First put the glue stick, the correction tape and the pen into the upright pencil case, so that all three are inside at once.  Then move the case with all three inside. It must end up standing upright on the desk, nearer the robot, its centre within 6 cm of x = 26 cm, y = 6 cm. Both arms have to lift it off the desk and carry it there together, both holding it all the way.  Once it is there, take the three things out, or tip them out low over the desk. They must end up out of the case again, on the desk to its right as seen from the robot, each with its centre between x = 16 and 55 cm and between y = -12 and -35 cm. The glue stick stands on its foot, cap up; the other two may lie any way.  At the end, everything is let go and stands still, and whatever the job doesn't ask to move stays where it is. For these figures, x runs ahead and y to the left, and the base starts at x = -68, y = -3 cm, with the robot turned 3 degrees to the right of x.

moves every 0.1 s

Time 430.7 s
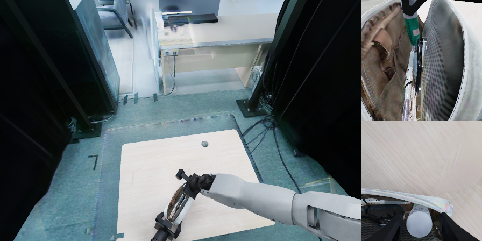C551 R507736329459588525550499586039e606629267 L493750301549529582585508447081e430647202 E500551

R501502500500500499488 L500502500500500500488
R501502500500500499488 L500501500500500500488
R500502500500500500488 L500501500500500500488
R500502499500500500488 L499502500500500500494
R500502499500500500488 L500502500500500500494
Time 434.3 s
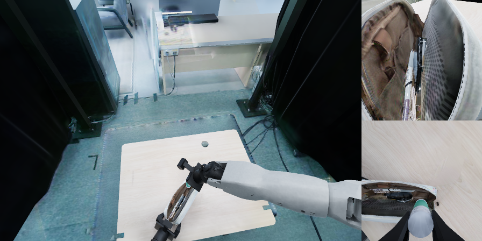C551 R511703329460588523549499587024e622616271 L493750301548530582585508447077e430647202 E500551

R524490521
R528499519
R532501520
R524501516e511488504
R525501519e511488504 L501494501
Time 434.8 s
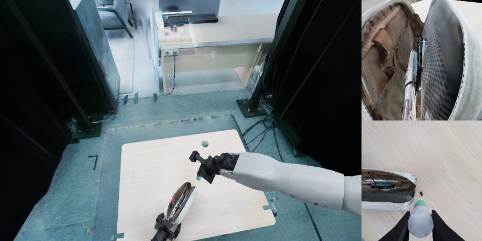C551 R524703336461589523550500587024e629610272 L493750301548530582585508447077e429646202 E500551

R527500523 L501487502
R530501525 L501482502
R522501518 L500488502
R524504518501504500490 L504491511503502503490e500502501
R527507519501506501490 L509493519505505506490e504504509
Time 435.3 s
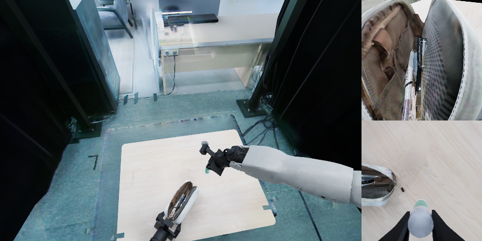C551 R535703345461589525552499586024e632606273 L494745301550532580582512444077e426645200 E500551

R530509521501506501490 L516489524506507505490
R521506515501504500490 L512490520504504502490
R521508513500505500490 L511492524504504504490
R523510516500506501490e501506495 L515494525505506506490
R527512520500506501490 L519493530506508507490
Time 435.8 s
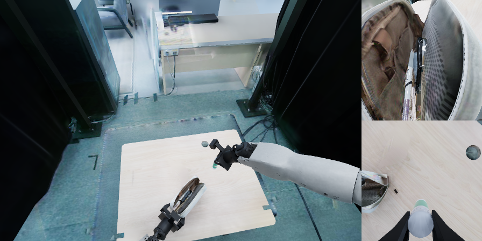C551 R547707354463588528559499580024e633606271 L500743309556533576574523436077e427646207 E500551

R520511513500504500490 L514492526505504503490
R519510511500504501490 L512492526505504504490
R522510516501505501490 L514494526505506506490
R527513519501507501490 L518495528506508507490
R520509515501505500490 L513492525505504504490
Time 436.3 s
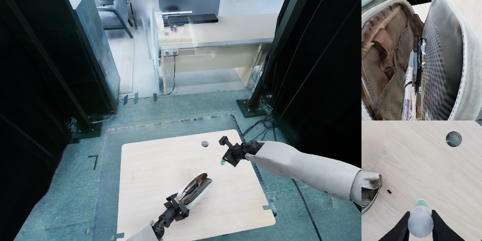C551 R560712361466589532566499575024e633607270 L507741320561533572563535431077e429647216 E500551

R519509514500504501490 L513491525505504503490
R522510517500505501490 L514494523506506505490
R526512521501507501490 L517495526507507507490
R518508515501505500490 L511493522506504504490
R518509513501504501490 L511492522507503503490
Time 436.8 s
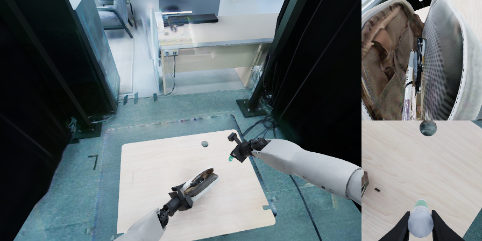C551 R571717368469589534573498569024e631608271 L512739329564533569553547429077e433647225 E500551

R521511516501505501490 L511495520508504505490
R525513520501506501490 L514496521509506506490
R519508514500505500490 L511493518507504503490
R517508514500505501490 L511492521507504503490
R520511517501506501490 L512493523509505505490
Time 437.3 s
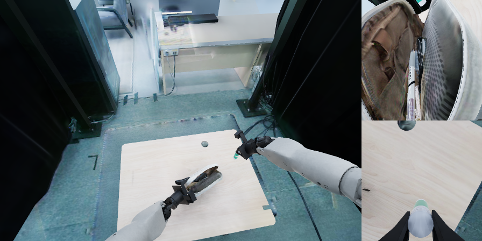C551 R582722375472589537578499562024e627610273 L516739335567532567541560431077e436647233 E500551

R522514519501506501490 L514494523510506506490
R520520515501504501490 L517491528512507506490
R515525513501503501490 L519490530513508508490
R504529507 L519490530514508509490
R495531502 L516489529515507509490
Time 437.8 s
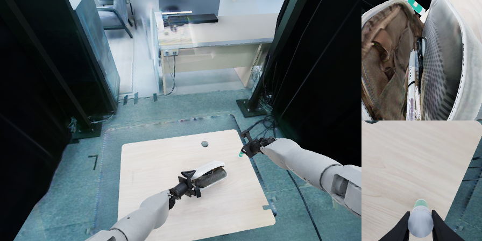C551 R592732381475588540583498556024e617615277 L523737345571530563520578441077e443645244 E500551

R493524499 L512492524516506509490
R492516500 L510494520517505509490
R494506501 L509495516517504508490
R499503501 L509494514517504508490
L507494513516504508490
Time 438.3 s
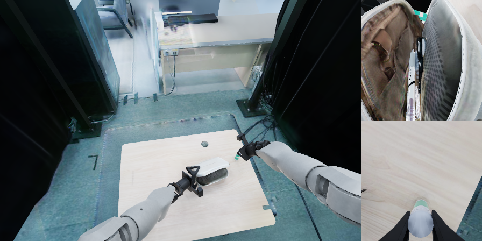C551 R588738381473588539582500558024e609619278 L527736351573524564500593464077e450643253 E500551

L506494513516504508490
L505493512517504508490
R502501501 L506492511517504509490
L506491509517503509490
L505490508518503508490
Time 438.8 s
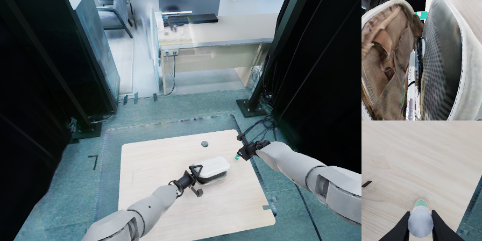C551 R588738381473588539582500558024e609619278 L528734354574518564482598493077e454642257 E500551

L503489506517503507490
L503488505516503508490
L502487505515503507490
L500488505515504506490e499501502
L499488506514503505490e500501502
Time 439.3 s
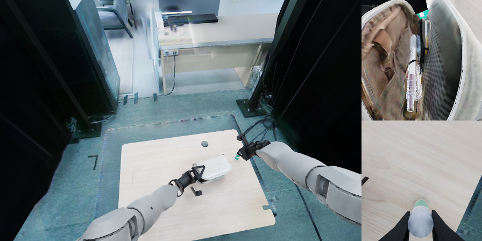C551 R588738381473588539582500558024e609619278 L529730355576512563468593520077e453641258 E500551

L499489504513502505490
L502491500512503505490
L503489502512504505490
L501490505509502503490
L500489506509502503490
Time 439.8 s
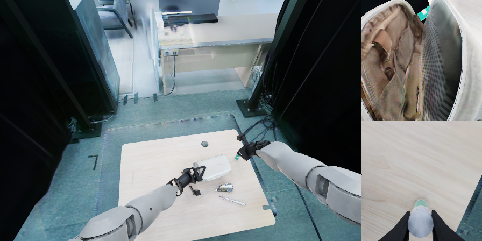C551 R588738381473588539582500558024e609619278 L529727354578508562462584538077e451641259 E500551

L500490504511503505490
L501492503509503504490
L500494505505501501490
L501496504
L501497503
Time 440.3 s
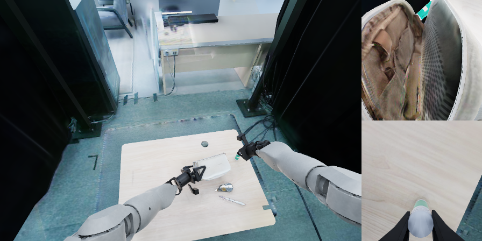C551 R588738381473588539582500558024e609619278 L529725354580506560459579546077e449640260 E500551

L502497503
L501498503
L501498503
L502497503
L502497503
L502497503
L502497503
L501498503
L501498503
L502497503
L502497503
L502497503
L502498503
L501498503
L502497503
L502497503
L501498503
L501497503
L502497503
L501498503
L501498503
L502497503
R500502499500500500537 L501499501494498495490
R500501500500500500537 L499502499487496491490
R499501500500500500526 L498504497485495489490
R500501500500500500507 L496508492485495490490
